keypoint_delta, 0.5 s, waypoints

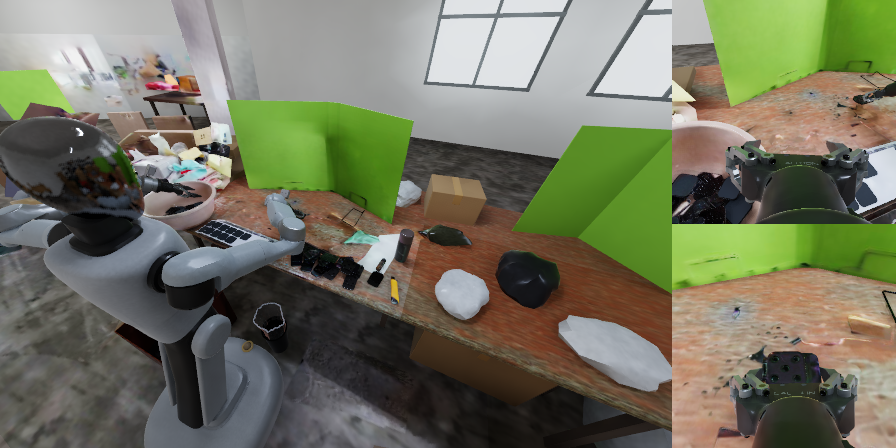R -227 846 1112, 24 74 62, 93 -1 -36, 86. L -751 657 1060, 59 57 57, 71 -3 -71, 101. Camera 904, 1 63 77, 100 -1 0

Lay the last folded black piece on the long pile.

R560477340518499492478500509
